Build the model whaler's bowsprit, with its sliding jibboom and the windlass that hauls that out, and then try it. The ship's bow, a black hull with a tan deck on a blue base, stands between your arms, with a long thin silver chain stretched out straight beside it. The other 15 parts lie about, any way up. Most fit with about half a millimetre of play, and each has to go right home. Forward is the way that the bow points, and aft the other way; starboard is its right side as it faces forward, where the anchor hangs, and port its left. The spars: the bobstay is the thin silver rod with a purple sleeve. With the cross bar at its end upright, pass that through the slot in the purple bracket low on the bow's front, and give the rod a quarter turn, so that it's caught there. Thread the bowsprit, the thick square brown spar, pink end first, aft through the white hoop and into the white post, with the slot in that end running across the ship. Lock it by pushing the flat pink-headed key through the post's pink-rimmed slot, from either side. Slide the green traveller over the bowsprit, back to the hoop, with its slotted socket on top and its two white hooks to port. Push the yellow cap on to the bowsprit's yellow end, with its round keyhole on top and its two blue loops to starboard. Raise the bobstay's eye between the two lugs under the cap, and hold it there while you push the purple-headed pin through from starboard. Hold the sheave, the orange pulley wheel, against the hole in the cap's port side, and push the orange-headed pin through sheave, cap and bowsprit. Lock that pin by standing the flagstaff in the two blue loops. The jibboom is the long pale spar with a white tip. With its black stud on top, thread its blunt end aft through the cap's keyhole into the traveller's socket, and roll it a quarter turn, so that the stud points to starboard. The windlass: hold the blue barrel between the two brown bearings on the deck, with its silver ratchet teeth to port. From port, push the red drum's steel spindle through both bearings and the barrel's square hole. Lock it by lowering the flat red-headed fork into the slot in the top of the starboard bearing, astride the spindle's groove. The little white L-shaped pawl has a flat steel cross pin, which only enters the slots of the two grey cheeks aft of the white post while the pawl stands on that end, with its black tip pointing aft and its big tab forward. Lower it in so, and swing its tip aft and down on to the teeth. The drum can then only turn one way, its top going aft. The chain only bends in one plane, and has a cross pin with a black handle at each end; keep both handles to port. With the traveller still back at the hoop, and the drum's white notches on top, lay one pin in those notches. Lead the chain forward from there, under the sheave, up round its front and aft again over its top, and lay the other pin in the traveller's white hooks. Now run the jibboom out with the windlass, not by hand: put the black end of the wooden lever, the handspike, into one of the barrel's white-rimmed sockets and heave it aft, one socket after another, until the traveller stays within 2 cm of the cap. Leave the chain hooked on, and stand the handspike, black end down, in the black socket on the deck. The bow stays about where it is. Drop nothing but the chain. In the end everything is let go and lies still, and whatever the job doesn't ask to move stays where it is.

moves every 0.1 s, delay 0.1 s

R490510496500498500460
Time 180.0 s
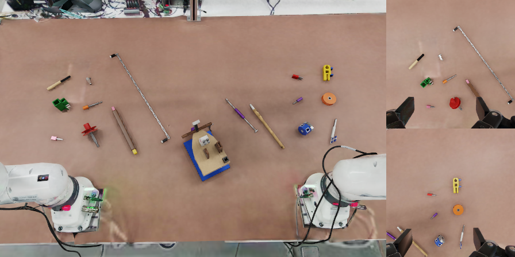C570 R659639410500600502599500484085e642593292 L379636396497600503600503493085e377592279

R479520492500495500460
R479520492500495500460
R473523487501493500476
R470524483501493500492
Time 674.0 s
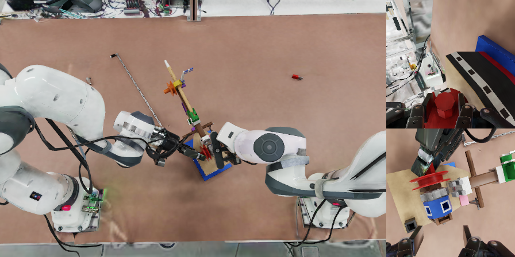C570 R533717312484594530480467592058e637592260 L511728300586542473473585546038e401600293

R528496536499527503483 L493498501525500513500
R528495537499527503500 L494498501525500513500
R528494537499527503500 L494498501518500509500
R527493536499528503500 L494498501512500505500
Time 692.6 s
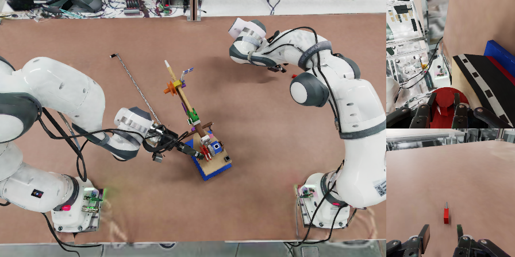C570 R616749421582551472468499405040e604660347 L510728300589529463482594531026e400604302

L502498499482501490490
L502498499482500490490
L502498499482500490490
L502498499487500493490
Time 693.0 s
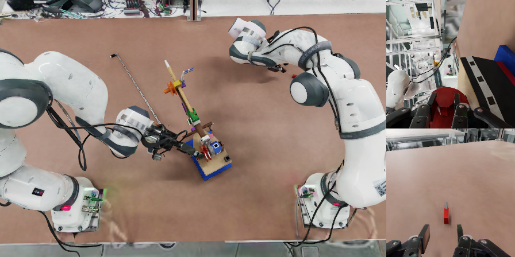C570 R616749421582551472468499405040e604660347 L510727300590516460490598516026e401609310

L502498499491501495490
L502498499494501497490
L502499499496501498490
L502499499497501499490
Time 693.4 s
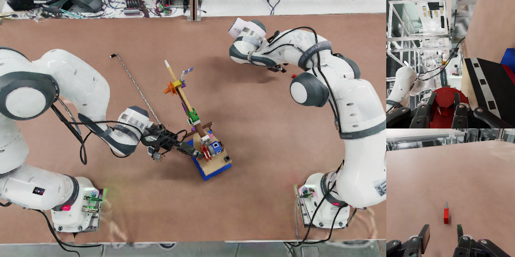C570 R616749421582551472468499405040e604660347 L510727300591509459495599510026e400612314

L502499499497501498490
L502499499498501498490
L502499499
L501499499
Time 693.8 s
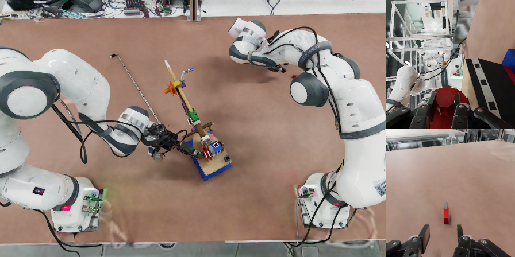C570 R616749421582551472468499405040e604660347 L510727300591507459495600508026e400613315

L501499499
L502499499
L502499499
L502499499
R511508496 L502499499
R521515492 L502499499
R527520490 L501499499
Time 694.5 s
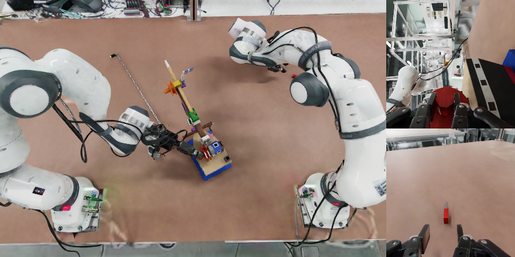C570 R616750421582551472468499405040e605660347 L510727300591506459496600507026e401614316

R530517489 L501499499
R527510490 L501499499
R523502491 L501499499
R515495494 L501499499
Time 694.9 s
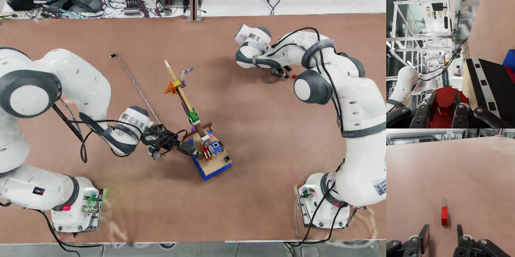C570 R623758419581551471467499406040e608659348 L510727300591506459496600507026e401614316

R513493495 L501499499
R512493496 L501499499
R513495496e497484495 L501499499
R513495497e496485495 L501499499
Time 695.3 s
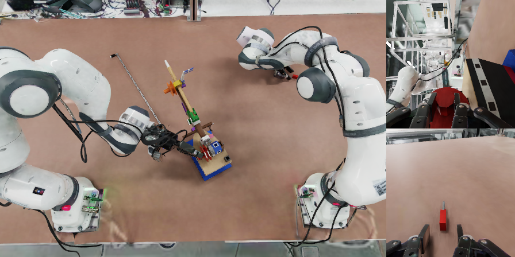C570 R626759417581551471467499406040e609657348 L510727300591506459496600507026e401614316

R513496496 L501499499
R510496494 L501499499
R506496494 L501499499
R505497494 L501499499
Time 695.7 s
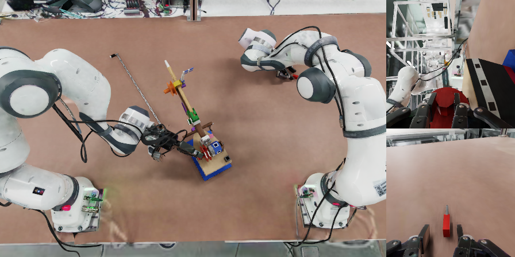C570 R629759418582550472468500405040e609655348 L510727300591506458496600507026e401614316

R505498494 L501499499
R504498494 L501499499
R504498494 L501499499
R503498495
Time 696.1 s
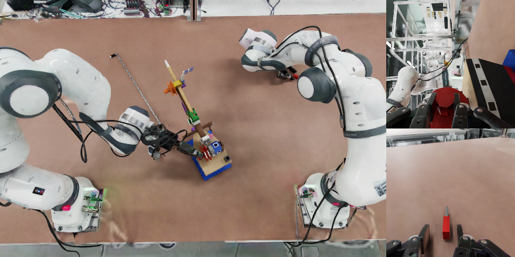C570 R630759417582550472468500405040e609655348 L510727300591506458496600507025e401614316

R503498495
R502498495
R502498495
R502498495 L501499499
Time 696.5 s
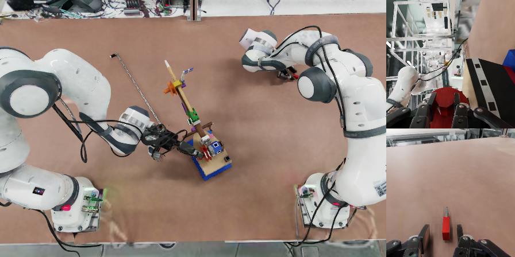C570 R630759417582550473468500405040e609654348 L510727300591506458496600507025e401614316

R501498496 L501499499
R500498498
R499498499
R499498501
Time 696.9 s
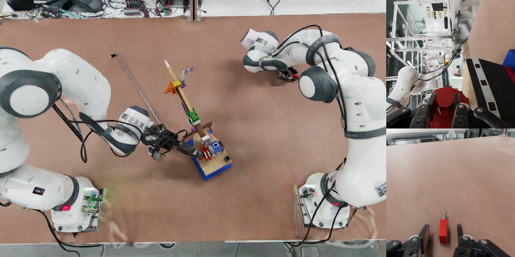C570 R631760416582551472468499405040e609652347 L510727300591506458496600507025e401614316

R499498502
R499498502
R500498502
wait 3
R500500501500501499460
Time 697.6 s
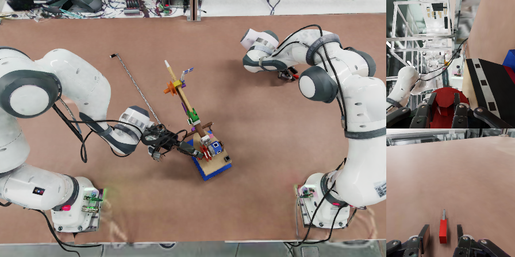C570 R631759416582551473468500405040e609652347 L510727300591506458496600507025e401614316

R500500501500501499460
R500500501500501499462
R499500501500500499478
R499500501500500500491
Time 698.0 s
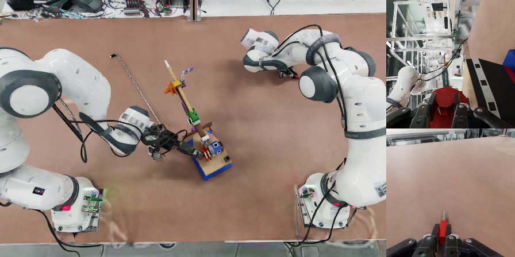C570 R631759416582551472468500405010e609652347 L510727300591506458496600507025e401614316

R499501501500500500491
R499501501500500500491
hold
hold
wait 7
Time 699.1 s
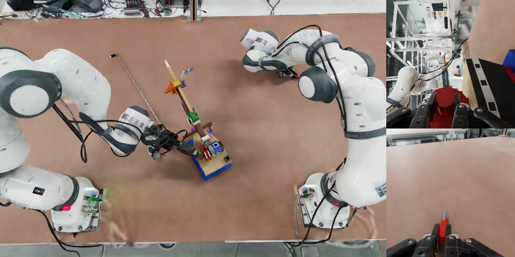C570 R631759416582551472468500405010e609652347 L510727300591506458496600507025e401614316

hold
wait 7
R500485499499499501491 L501499499500500500514
R500470499498498501491 L501499499500500500512
R500467499498498501491 L501499499500500500512
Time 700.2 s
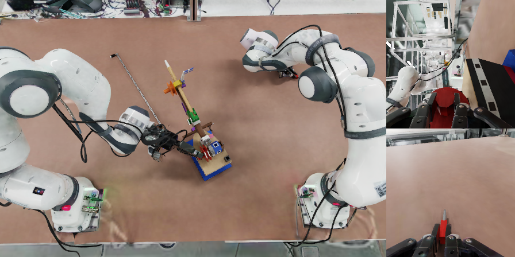C570 R630758416582551472468500405010e609651347 L511727300591506458497600507032e401614316

R497457494494493505491 L500500500500499501505
R493452488491489508491 L497502504
R494455484491488508491 L496503506
R492454476490487508491 L496503506
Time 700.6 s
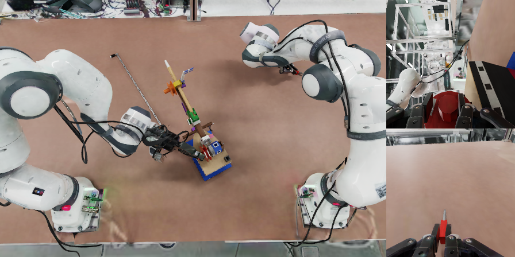C570 R627750417581553474473493404010e609646345 L512726298590505457497600507038e401614315

R491456472489485509491 L496503506
R493463473490485509491 L496503506
R492463472490484510491 L493502507
R491462471490484510491 L490500506
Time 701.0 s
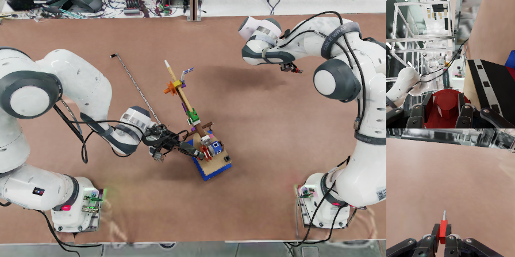C570 R621738412579557477486481403010e611633339 L511727300591506458496600507038e401614316

R494466473491485509491 L489499504
R492465472491485510491 L487498504
R490464471490484511491 L486497503
R492468472491486510491 L486496502
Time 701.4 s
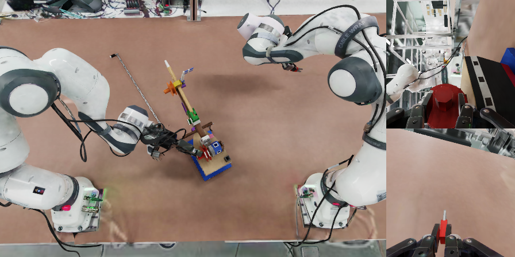C570 R616729407577561482501471404010e613622333 L509728302591507460495600506038e400614316

R489467469490486511491 L484494502
R487467467489486512491 L482493501502503499500
R489472469490487511491 L483491500502504498500
R488471468490487511491 L477490502504506499500
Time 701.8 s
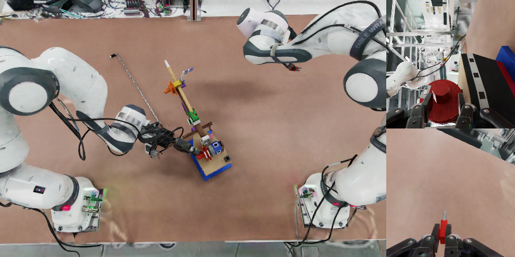C570 R610719401574566485517461409010e615614325 L507729304592507461494600505038e398614317

R486472466490486511491 L472489504506508500500
R488476469491487510491 L472489504506508501500
R486475467491486510491 L467488506508511502500
R485475465490485511491 L463488506510513503500
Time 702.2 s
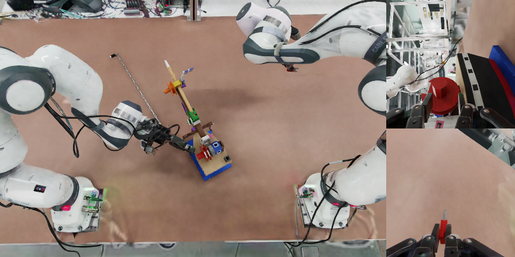C570 R603711394569571486531454417010e617607318 L501729306590510458494599510038e396613316

R487479468491487510491 L465488506510513503500
R486479466491487511491 L462488508512514503500
R484481464491486511491 L459489508513515504500
R486484467492487510491 L463490507512514504500
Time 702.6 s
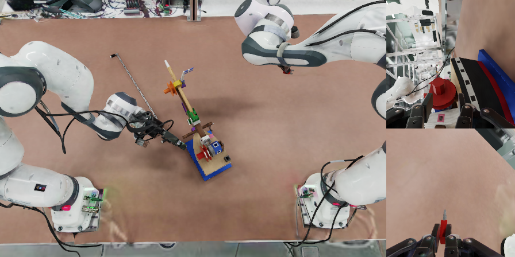C570 R596704386564576487546449428010e619602310 L492729310584518449492598521038e393609313

R484486465492487510491 L462490509512515504500
R482487463491486511491 L460490509513516504500
R484490467492487510491 L465490509512515504500
R483492466492487510491 L463491511512515504500
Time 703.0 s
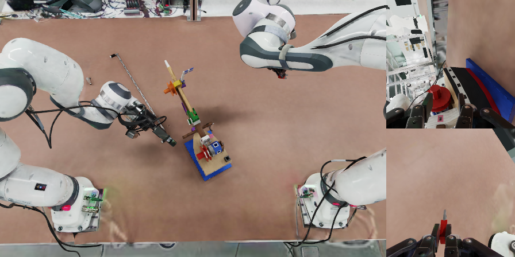C570 R588700377558580486560447440010e620599304 L481729313576528441491594534038e390605308

R480494464491486510491 L461491511513516504500
R483496467492487509491 L465491510511514504500
R481498465492487510491 L463491512512515504500
R479500464492486510491 L461492512513516505500
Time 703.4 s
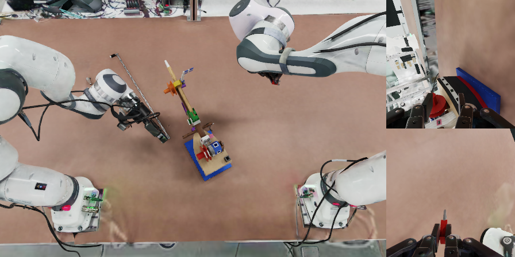C570 R579698368552584484571447455010e621597300 L471729317566539436492588546038e388602305

R482500467493487509491 L464492511511515504500
R481500466493487510491 L463491512512515504500
R481500467492487510491 L463491512512515504500
R483500469493488509491 L464492512511514504500
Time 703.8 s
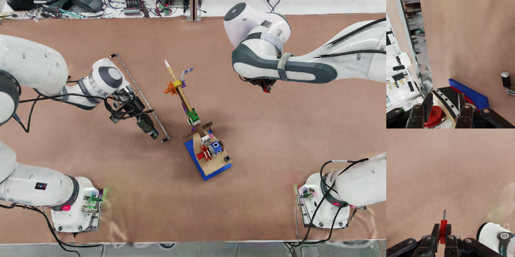C570 R570698359547586482581450470010e620596296 L461729321556550433495582557038e387600302

R492500477496491507491 L473491508508511503500
R495501480497493506491 L476492506507510502500
R496502482497494506491 L478493504507510502500
R497502483497494505491 L478493504507510502500
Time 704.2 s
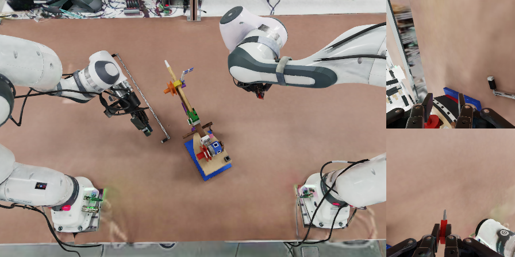C570 R565697353543588479586453481010e620596295 L455729324548557433496577563038e386599299

R497501484498495505491 L479493505506509501500
R499501485499495504491 L481493505506508501500
R500501487499496504491 L482493504505508500500
R500501487500496504491 L483493503505508500500
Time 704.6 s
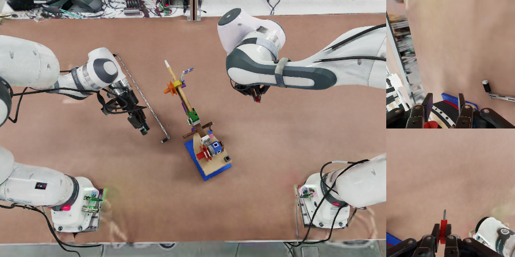C570 R561697349541588478589455488010e620596294 L451729326543561434498574567038e385598298

R501501488500497504491 L483493503505508500500
R501501488500497504491 L483493503505508501500
R503500490500497503491 L485493503504507501500
R506500492501498503491 L488493502503506500500
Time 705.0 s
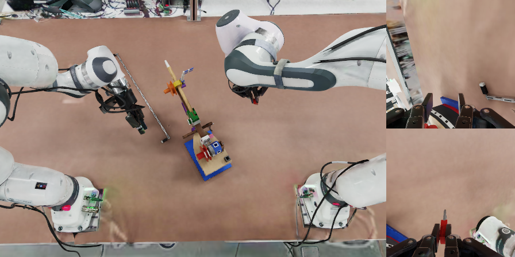C570 R559698347540589477590457492010e620596294 L449729327541563434500572569038e385598297

R507500493 L490493501502505500500
R508500494 L490494500502505500500
R508501494 L490494500502505500500
R508501494 L490494500502504500500
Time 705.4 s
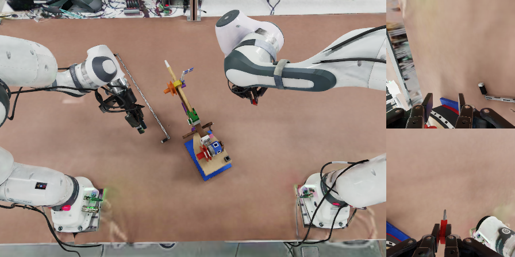C570 R559697347540589477590458493010e620596293 L448729327540564434500572570038e385598297

R509501495 L492493499501503499500
R509500496 L495495499
R507500498 L497497499
R504501500
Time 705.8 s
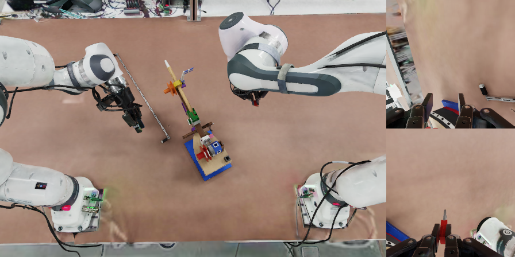C570 R560697345538590479591459493010e621594290 L446727327538564434502571570038e385597295

L500501498
R499502501 L500502498
R498501501 L500502498
R497501501 L500502498
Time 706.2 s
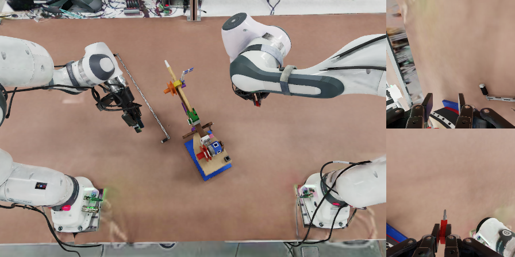C570 R562697345538590479591459492010e622594289 L446727327538565434503571571038e385597295

R497501501 L500502498
R497501501
R497501501
R497501501
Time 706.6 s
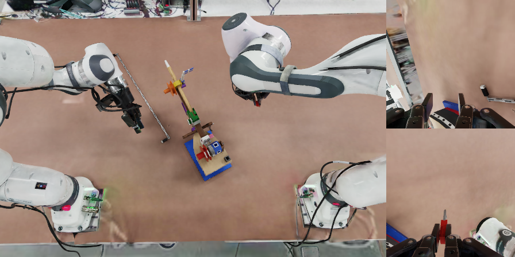C570 R562697345538590479591460492010e622594289 L446727327538564433503571570038e385597295

R497501501 L502501501
R497501501 L502501501
R486500491496496503491 L490501507505505502500
R475500481492491506491 L478501514509509503500
R473499478492490507491 L475501517511510504500
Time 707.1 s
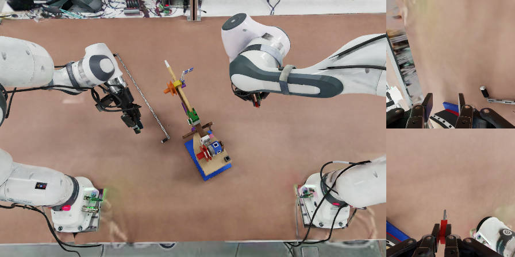C570 R560698344537590477592461495010e622594289 L444728327536566433504570571038e385597295

R469499473491488507491 L471498522513511504500
R467498470491487508491 L469498524514512504500
R470499473492488507491 L472497522513511504500
R469499473491487508491 L471497523513512504500
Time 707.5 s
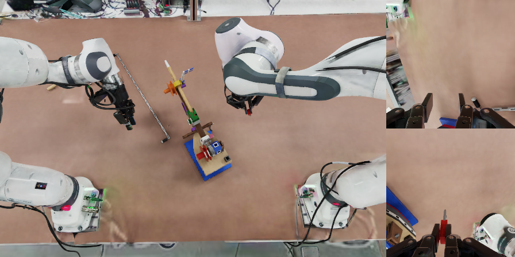C570 R552698335533590472595469510010e620594289 L435728331524574438510562578038e384596292

R467499471490486509491 L468498524514513504500
R470499475491488508491 L471499522513512504500
R469499473491487508491 L470499522513512504500
R467500471490487509491 L467500523514513504500
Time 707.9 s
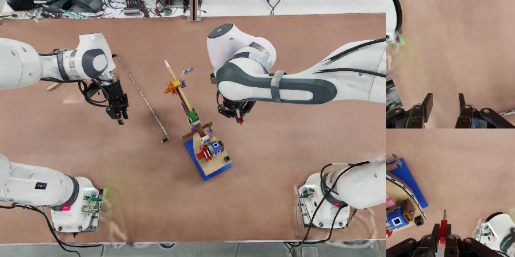C570 R543698326529590467595479525010e619595290 L426728338513582445519553583038e383595288

R469500474491488508491 L470500520513511503500
R469505473491487508491 L468500521513512504500
R467509472490486509491 L464499523514513504500
R472509476491488507491 L469499520512511504500
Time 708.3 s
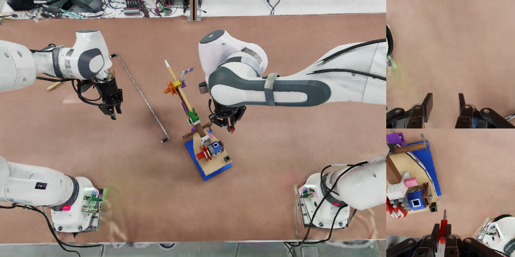C570 R534698318525589461592491539010e617596292 L417728344502589454528543586038e382594285

R481521484492490506491 L467499522514512504500
R488532491494492504491 L463499525515514504500
R494529496496495503491 L470499521512511503500
R498528497497497501491 L468499522513512504500
